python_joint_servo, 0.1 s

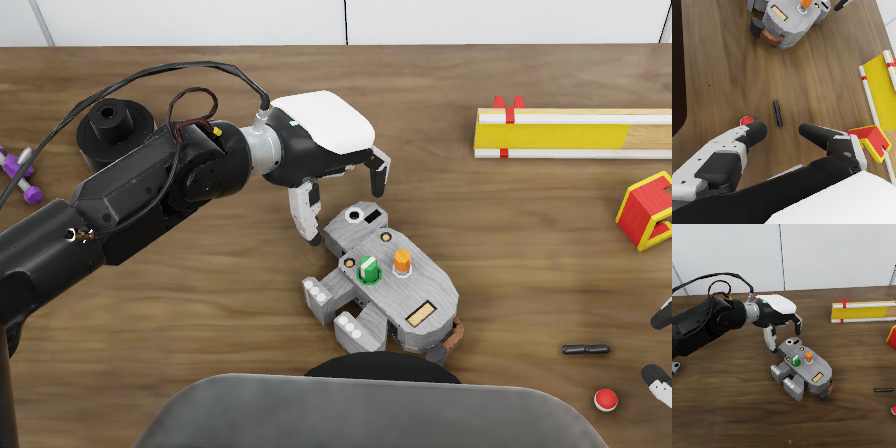R joints 17 -25 -5 -47 -43 21 31, 320 -249 112, 44 54 -72, 90 -21 39, 31, tips -5 115 184, -5 165 178, -14 122 115, -33 124 111, -52 127 109. L joints -49 27 -60 22 16 -5 -23, 510 32 56, -22 -19 -96, 64 -76 0, 76, tips 9 92 185, 8 186 179, 17 123 114, 36 124 110, 55 127 108. Camera -5 -6 864, 52 5 -85, 0 -100 -6
right.servo_j([0.295, -0.428, -0.095, -0.823, -0.748, 0.359, 0.533])
right.gripper.move(0.031)
right.move_thumb(-0.005, 0.115, 0.184)
right.move_index(-0.005, 0.165, 0.178)
right.move_middle(-0.014, 0.122, 0.115)
right.move_ring(-0.033, 0.124, 0.111)
right.move_little(-0.052, 0.127, 0.109)
left.servo_j([-0.861, 0.471, -1.056, 0.382, 0.271, -0.079, -0.396])
left.gripper.move(0.076)
left.move_thumb(0.009, 0.092, 0.185)
left.move_index(0.008, 0.186, 0.179)
left.move_middle(0.017, 0.123, 0.114)
left.move_ring(0.036, 0.124, 0.110)
left.move_little(0.055, 0.127, 0.108)

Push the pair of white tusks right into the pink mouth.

right.servo_j([0.314, -0.393, -0.276, -0.774, -0.634, 0.380, 0.639])
left.gripper.move(0.084)
left.move_thumb(0.009, 0.093, 0.185)
